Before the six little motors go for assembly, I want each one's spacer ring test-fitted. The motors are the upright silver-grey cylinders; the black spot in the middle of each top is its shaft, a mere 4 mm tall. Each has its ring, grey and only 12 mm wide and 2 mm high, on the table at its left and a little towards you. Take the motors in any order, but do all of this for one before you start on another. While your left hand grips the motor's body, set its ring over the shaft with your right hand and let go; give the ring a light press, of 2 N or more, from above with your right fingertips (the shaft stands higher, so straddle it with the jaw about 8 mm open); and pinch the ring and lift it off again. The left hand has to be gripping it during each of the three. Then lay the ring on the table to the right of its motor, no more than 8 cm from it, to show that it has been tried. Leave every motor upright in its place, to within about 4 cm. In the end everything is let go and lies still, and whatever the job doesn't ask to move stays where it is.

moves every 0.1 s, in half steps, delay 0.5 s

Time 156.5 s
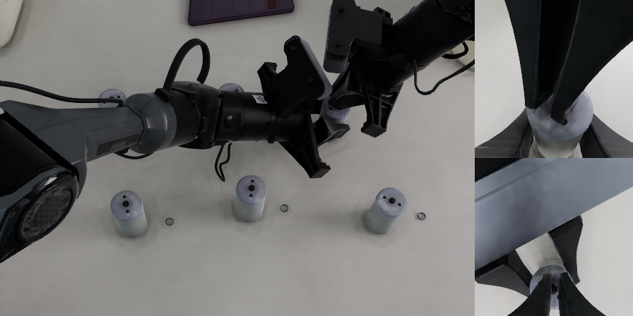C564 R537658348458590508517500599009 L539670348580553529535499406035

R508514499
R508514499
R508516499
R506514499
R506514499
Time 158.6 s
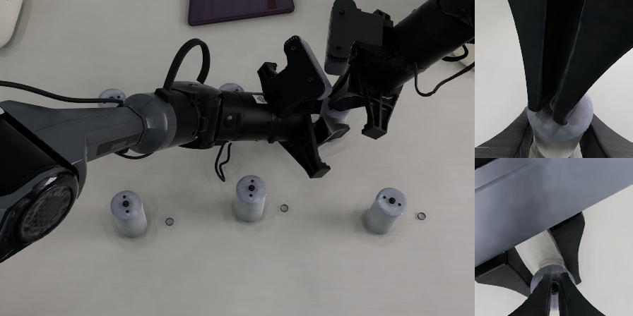C564 R537659347457590507517500599008 L539670348580553529535499406035

R496482500
R498482500502496500516
R498484500502496500516
R496484498502496500508
R496484498
R496484498
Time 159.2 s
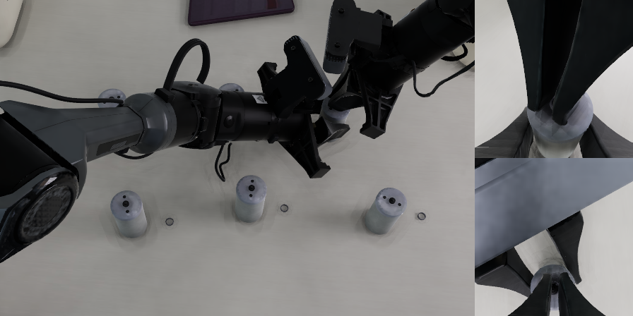C564 R537659347458591507519501598008 L539670348580553529535499406035

R496484498
R496484498
R496484498
R496486498
R498488500
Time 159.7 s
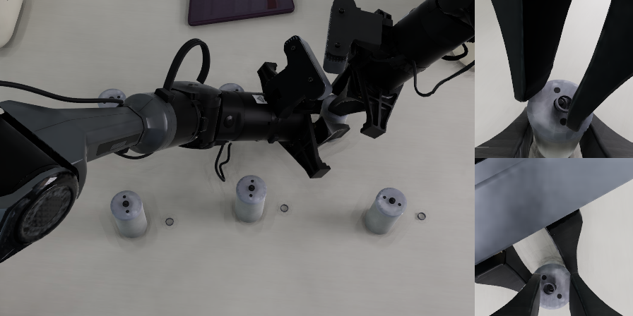C564 R537659348459591507518500598024 L539670348580553529535499406035

R498492500
hold
hold
hold
hold
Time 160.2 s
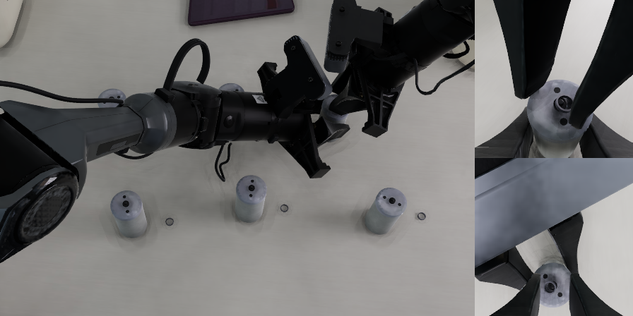C564 R537658347459591507517500598024 L539670348580553529535499406035

R502504496
R503508494
R503514494
R503520494
R502520498
R500520500
R500516502
R500516502
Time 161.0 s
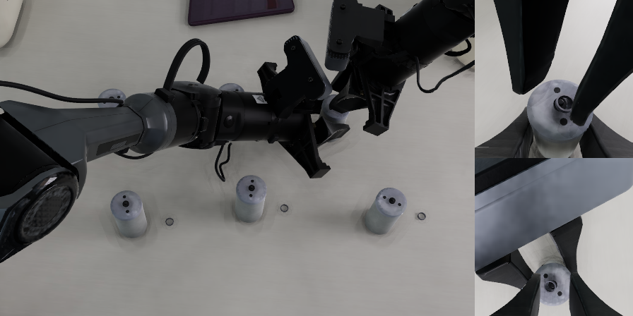C564 R537657347458591507517500599024 L539670348580553529535499406035

R500516500
R500516500
R500514500
R498514502
R500512502
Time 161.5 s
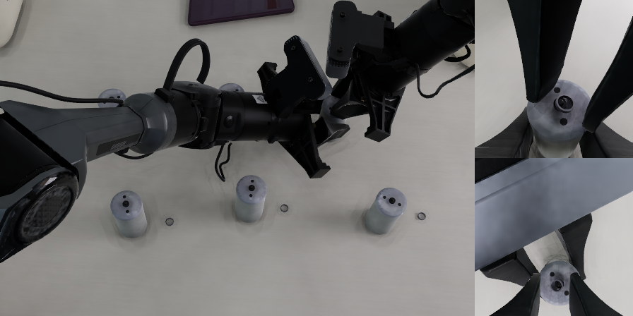C564 R537658346459591507515500599024 L539670348580553529535499406035

R500510500
R500506500498502500486
R500506500500502500486
R502504504502502500492
R502504504502502500492
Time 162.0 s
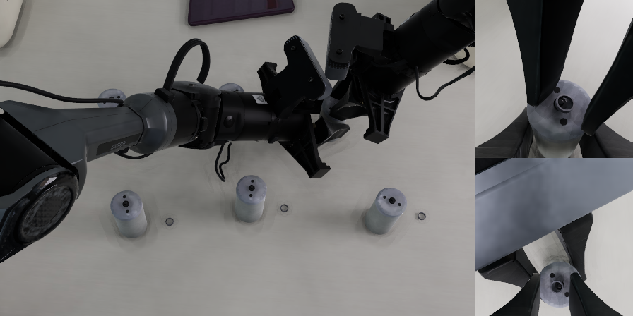C564 R537659346459591507516500599024 L539670348580553529535499406035

R500504504502500500492
R500496502
R498486502
R498478502
R498468502
